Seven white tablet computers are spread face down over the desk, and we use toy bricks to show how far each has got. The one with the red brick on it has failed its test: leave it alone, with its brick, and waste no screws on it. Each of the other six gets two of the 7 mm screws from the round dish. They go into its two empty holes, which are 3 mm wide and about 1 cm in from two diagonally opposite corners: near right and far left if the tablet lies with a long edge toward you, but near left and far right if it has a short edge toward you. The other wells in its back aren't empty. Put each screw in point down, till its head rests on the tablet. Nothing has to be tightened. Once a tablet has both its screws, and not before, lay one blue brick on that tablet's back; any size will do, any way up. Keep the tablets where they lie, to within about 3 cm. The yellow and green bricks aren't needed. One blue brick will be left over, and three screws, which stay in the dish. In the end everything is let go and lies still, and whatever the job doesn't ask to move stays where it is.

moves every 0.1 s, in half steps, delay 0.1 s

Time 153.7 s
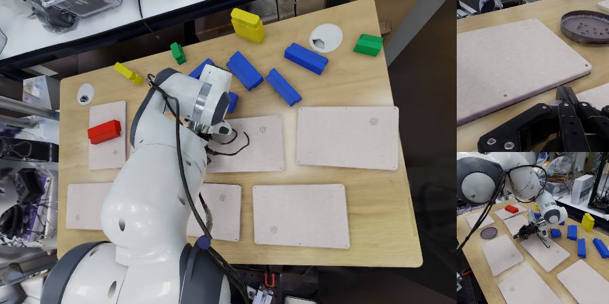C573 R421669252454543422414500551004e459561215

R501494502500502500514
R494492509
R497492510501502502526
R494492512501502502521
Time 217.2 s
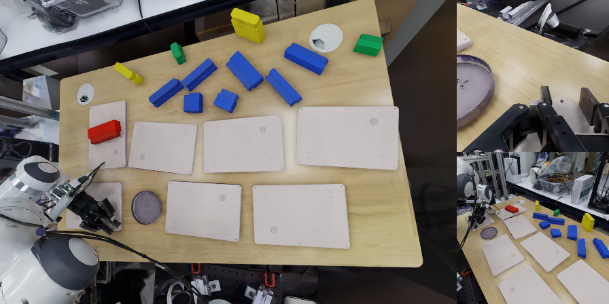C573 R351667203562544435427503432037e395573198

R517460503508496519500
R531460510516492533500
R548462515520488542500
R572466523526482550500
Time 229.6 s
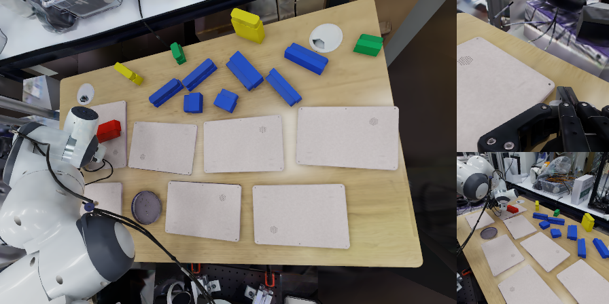C573 R296662248429543444436494577002e415571211

R499482496
R504490495
R507494495
R507500495
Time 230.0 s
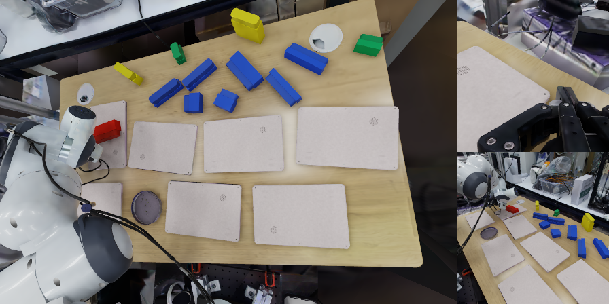C573 R295660248428542444436493577002e415570211

R508502494
R507504495
R506502498
hold
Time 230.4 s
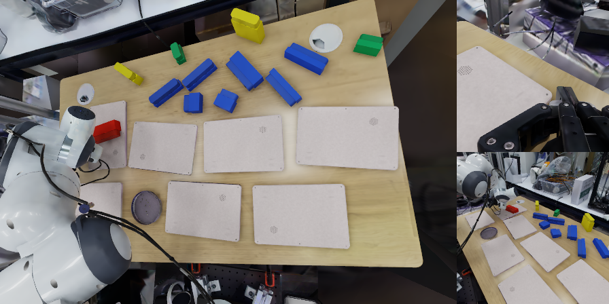C573 R296660247429543444436493576002e415570211

hold
hold
hold
hold
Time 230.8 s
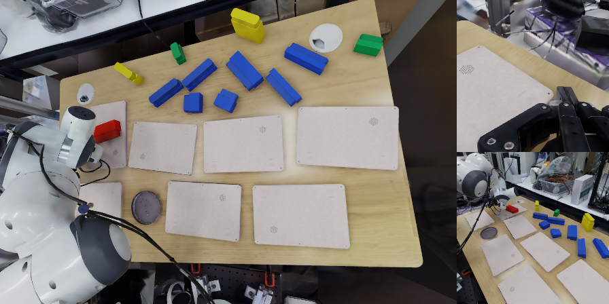C573 R296660247429543444436493576002e415569211

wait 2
R489502491
R482504481
R474506470
R469508463
R469510463
R471510466
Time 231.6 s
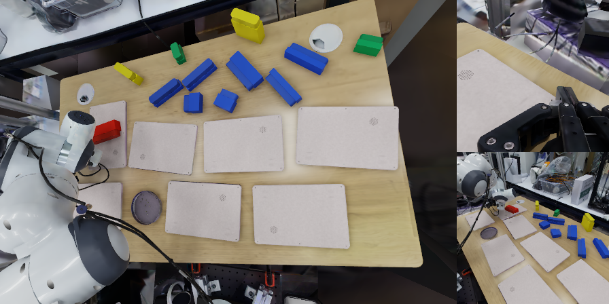C573 R293661242429542444436493576002e414569210

R477512475
R482514481
R488514489
R488514494
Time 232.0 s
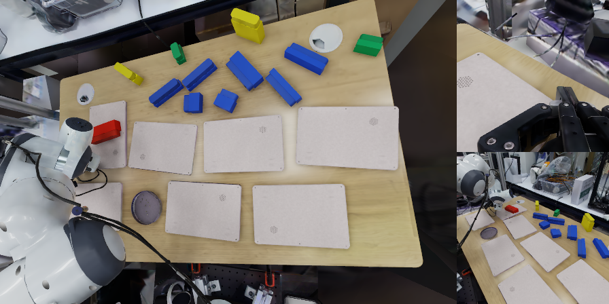C573 R291663239429543444436493576002e413569210

R489514498
R490516500
R488516501
R488516501
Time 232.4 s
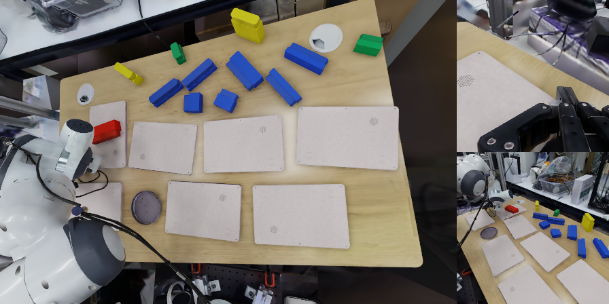C573 R291664238429543444436493576002e412569210

R487516502
R487516502
R488518504
R488518504
R488518504
R488518504
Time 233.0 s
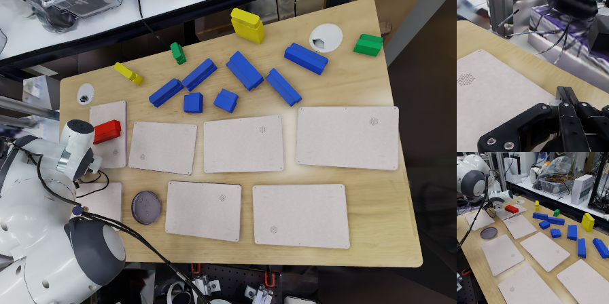C573 R292665238429543444436493576002e412569210

R488516504
R486514505
R486510505
R489506505
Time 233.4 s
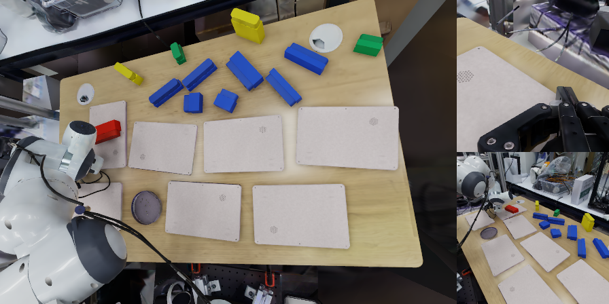C573 R291667238429543444436493576002e412571210

R493502505
R498500504
hold
R501500502
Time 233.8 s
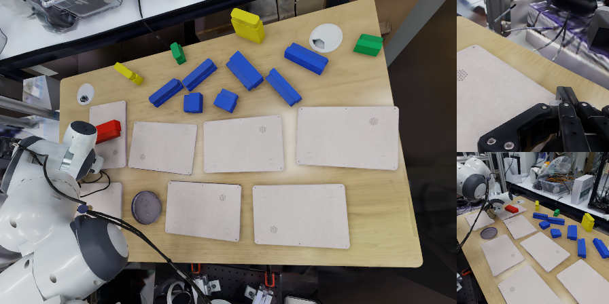C573 R290668238429543445436493577002e411572210

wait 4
R502502499
hold
hold
R502502499
hold
R502504499
hold
R502504499
hold
R503504500
R503504500
R503504500
R503504500
R503504500
R503504500
R503504500
R503504500
R503504500
R503504500
R503504500
R503504500
R503504500
R503504500
R503504500
hold
R500502500
R499502498
hold
R499504498
hold
R500504500
R500504500
R500504500
R500504497
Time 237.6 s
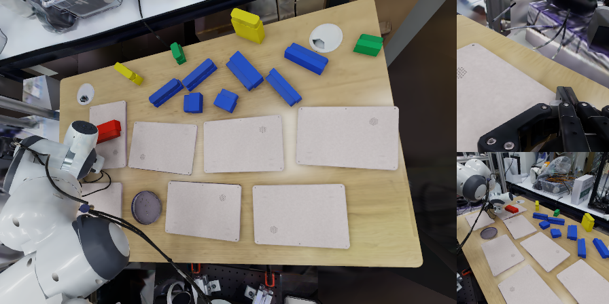C573 R290669238429543444436493576002e411573210

R498502497
R498502497
R498502497
R498502497
R498502497
hold
hold
R498502497
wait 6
R499498498499500498514
R500494500499500498508
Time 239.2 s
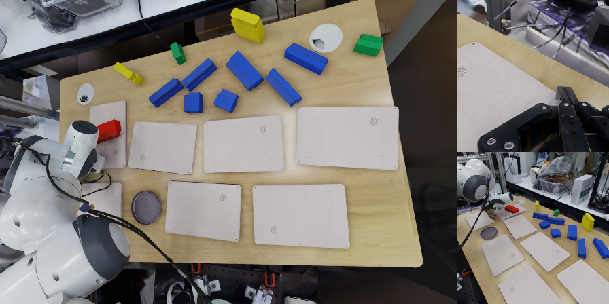C573 R290669239429543445436492577008e411573210

R503492500499500498514
R508492497
R509492499499498498523
R510492498499498498522
